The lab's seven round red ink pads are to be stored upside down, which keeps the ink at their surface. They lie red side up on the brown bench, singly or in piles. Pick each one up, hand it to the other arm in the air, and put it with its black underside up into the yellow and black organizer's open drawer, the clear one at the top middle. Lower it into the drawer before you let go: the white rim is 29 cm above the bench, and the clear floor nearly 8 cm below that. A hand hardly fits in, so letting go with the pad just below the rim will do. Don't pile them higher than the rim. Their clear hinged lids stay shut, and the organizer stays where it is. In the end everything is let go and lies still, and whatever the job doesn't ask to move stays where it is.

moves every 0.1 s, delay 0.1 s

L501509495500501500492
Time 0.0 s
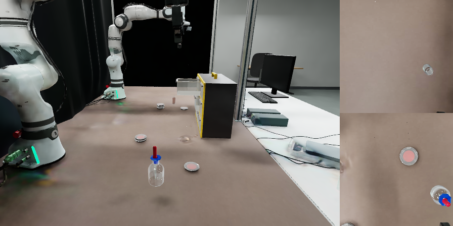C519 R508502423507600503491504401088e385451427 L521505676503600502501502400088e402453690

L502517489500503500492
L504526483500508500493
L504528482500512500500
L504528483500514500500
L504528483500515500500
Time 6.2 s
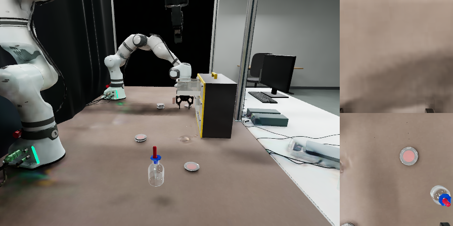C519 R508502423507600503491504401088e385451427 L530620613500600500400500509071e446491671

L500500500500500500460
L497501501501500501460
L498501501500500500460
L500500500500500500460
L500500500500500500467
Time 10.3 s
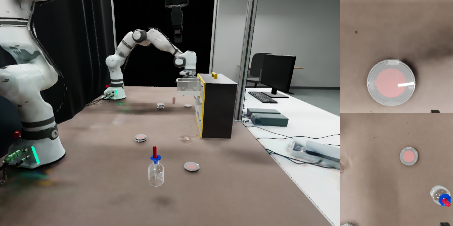C519 R508502423507600503491504401088e385451427 L540598633499600500400499509080e443483680

L498529494
L500530495
L501518498
L502514500
L502513500
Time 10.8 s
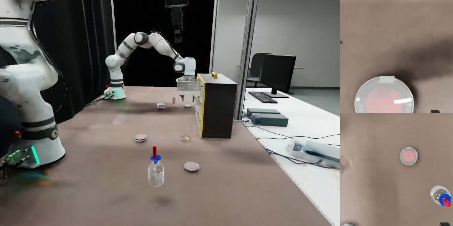C519 R508502423507600503491504401088e385451427 L539610631499600500400499509080e446488679

L501518499
L502513499
L502508500
L502506501
L501509500
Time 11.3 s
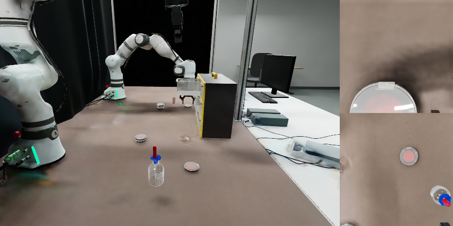C519 R508502423507600503491504401088e385451427 L539615631499600500400499509080e447490679

L502510500
L502506500
L502506500500499499492
L502507500500499499492
L501507500500500499460
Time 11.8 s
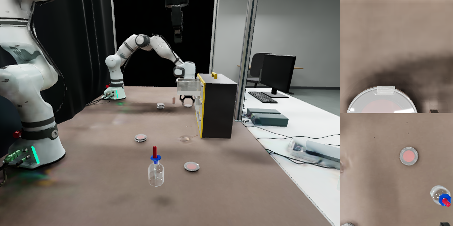C519 R508502423507600503491504401088e385451427 L539618631499600500400499509075e448492678

L501504500500500499460
L501500500501500499460
L499499502501500500460
L500500501501500500460
L501499501500500500460
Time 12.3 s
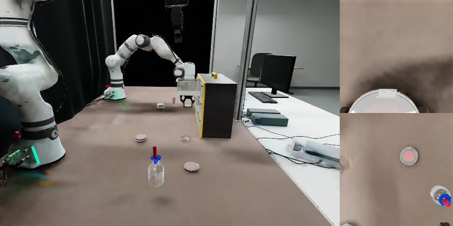C519 R508502423507600503491504401088e385451427 L539619631499600500400499509062e448492678

hold
hold
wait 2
R498503509501500500492 L500491500
R495507519502500500492 L500482499
R493510529505500499494 L495473496498500500490
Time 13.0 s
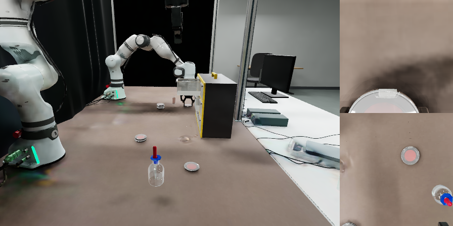C519 R507502425507600504491505401083e384451427 L540617631500600500400500509062e448491679

R492511531508501498500 L491472492495500500490
R491511531511501498500 L488475488490500501490
R491511531511501498500 L488477487488500501490
R492511532511500498500 L487479486487500501490
R492511532511500498500 L485480483487500500490
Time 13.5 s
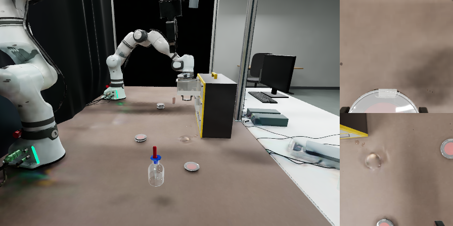C519 R503508442510597520490521403080e378450428 L535603625498599485400500508062e443482684

R492512532512500498500 L484480481486500500490
R492511531512501498500 L484481482486500500490
R492511531512501498500 L484482482486500501490
R492510532512500497500 L484482481487500501490
R492511532512500497500 L484482481487500501490
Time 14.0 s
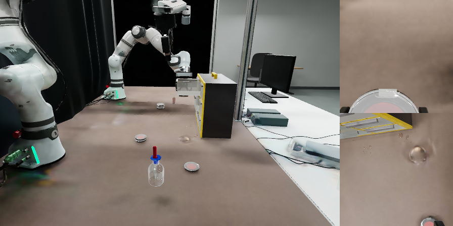C519 R500513458513591540490541410080e371449429 L527593615497592461400500508062e438476692

R492511531511501498500 L484482481487500500490
R492511531511501498500 L483483481486500500490
R493510532512500498500 L483483481486500500490
R492511532512500498500 L484482481487500501490
R492510531512501498500 L485482481487500501490
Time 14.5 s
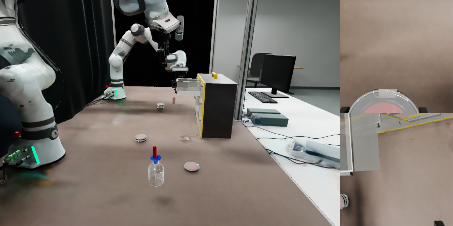C519 R496518474516581556491558419080e367449429 L520584606496582442400501509062e435473700

R492510532512501497500 L485483480486500500490
R492510532511501497500 L484484481486499500490
R492511531511501498500 L484484481486499501490
R493510531512501498500 L485482480486500501490
R493510531512501498500 L486482480486500500490
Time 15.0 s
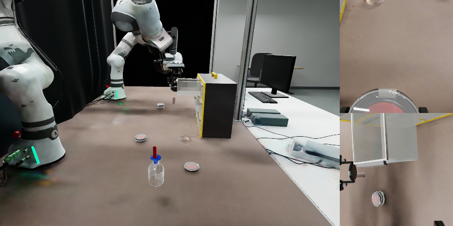C519 R492524492519565573492575435080e366449428 L510574594494563423400501508062e435476710

R494511531512501498500 L485483481487500500490
R493510532511500498500 L484482481487499500490
R494510531511501497500 L485482481487499501490
R494510531512501497500 L485483481486499501490
R493511531512501498500 L485483481486500501490
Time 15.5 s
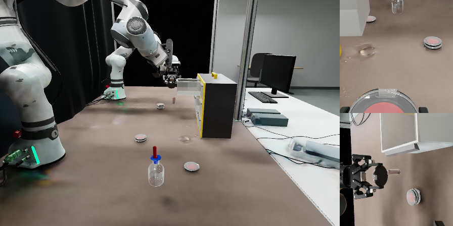C519 R488529509522548585495588452080e369449429 L502564584493543410400501508062e438485721

R494512530512501498500 L485483481487500500490
R494509531512501498500 L485482481487500500490
R493510531512501498500 L485482481487499501490
R493510531511501498500 L485483481486499501490
R494510531511501498500 L485484482487499500490
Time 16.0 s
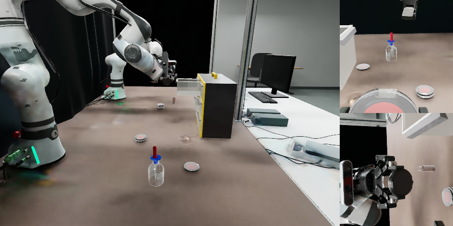C519 R484535525524528593497596472080e376450433 L494555574493519402400501508062e444502730

R493510531512501498500 L485483482487499501490
R494510529511501498500 L487485483489499501490
R495509523509501498500 L490488485491500500490
R497505518506500498500 L493492489494500500490
R498502515504500499500 L495493492496500501490
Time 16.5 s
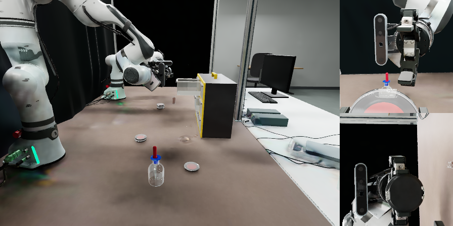C519 R481540539525510596500599490080e386452438 L487547566493499400400502507062e449522732

R498503512503501500500 L496494494
R498503511 L495496494499499500490
R498503508501500499500 L497497495
R499502506 L497498496499500500490e502497496
R500502506 L498498496e502493496
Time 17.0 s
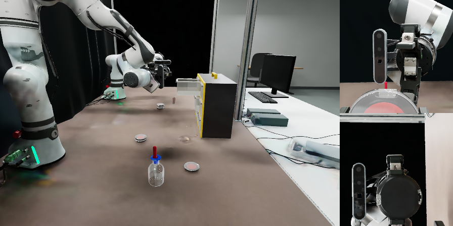C519 R480541545526506596501600494080e389453441 L485544563493496400400502507062e450526731

R499502507501500500500 L498497496
R499502507 L497498495
R499502506 L497500496
R500501503 L499500497
L500500499
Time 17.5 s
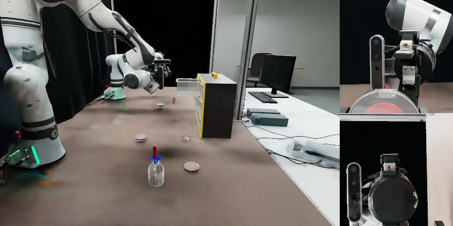C519 R479542547525505597501600494080e391454442 L483543561493496400400502507062e450524730

hold
hold
R505503507 L498500491
R509505514 L495499482
R510505518 L495500477
R507503517 L497500479
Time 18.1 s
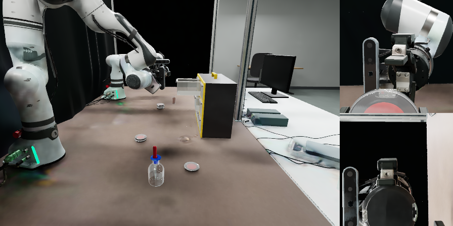C519 R481544551525505597501600495080e393455443 L482543557492496400400502508062e452526727

R504500511500501500492 L500499489
R502500509500501500492 L499499494
R501501504500500500460 L499500497
R501500502500500500460 L500501498
R500500500500500500460 Le500493498
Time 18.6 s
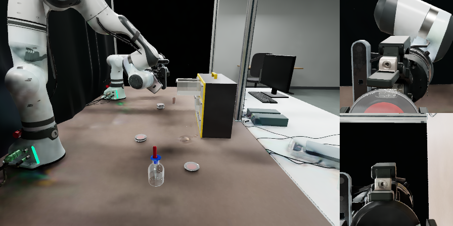C519 R483544556526505596501600495065e396457446 L481542552493496400400502507062e454528722

R499500500500500500460 Le500493499
R499500500500500500460 L500499500499500500519
R499500500500500500460 L500500500499500500519
L500500500499500500519e500495499
L500500500500500500513e500491499
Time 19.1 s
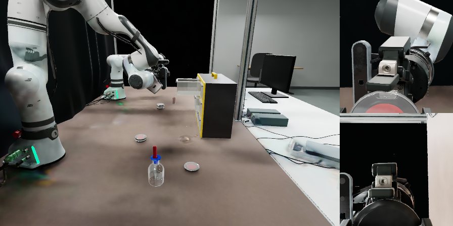C519 R483544556526505596501600495062e396457446 L481543552493495400400502507072e454528722

R501498492499500500490 L501501510
R502497483 L501505520502500500500
R504494479492500500490 L500511530508500500500
R505493481486499501490 L498512533514500499500
R508489489482499502490 L497513528518501499500
